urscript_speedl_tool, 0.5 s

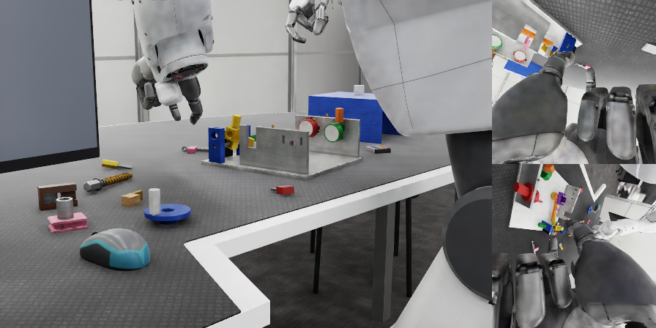R 148 -15 1417, 9 76 -65, 73 -49 -47, 26, tips -51 -79 196, -48 -112 195, -28 -79 94, -8 -80 88, 11 -86 81. L -119 143 1151, 21 90 37, -77 -8 63, 29, tips -50 79 190, -48 119 191, -26 85 90, -5 87 85, 13 92 75. Camera 251, 0 20 98, 100 0 0

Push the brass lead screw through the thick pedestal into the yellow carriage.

speedl(in_tool([0.000, 0.000, 0.000, 0.00, 0.00, 0.00]), a=5) # right
rq_move(179) # right
set_thumb([0.000, 0.000, 0.000]) # right
set_index([0.000, 0.000, 0.000]) # right
set_middle([0.000, 0.000, 0.000]) # right
set_ring([0.000, 0.000, 0.000]) # right
set_little([0.000, 0.000, 0.000]) # right
speedl(in_tool([0.033, 0.001, -0.023, 0.05, 0.03, -0.06]), a=5) # left
rq_move(170) # left
set_thumb([0.000, 0.000, 0.000]) # left
set_index([0.000, 0.000, 0.000]) # left
set_middle([0.000, 0.000, 0.000]) # left
set_ring([0.000, 0.000, 0.000]) # left
set_little([0.000, 0.000, 0.000]) # left
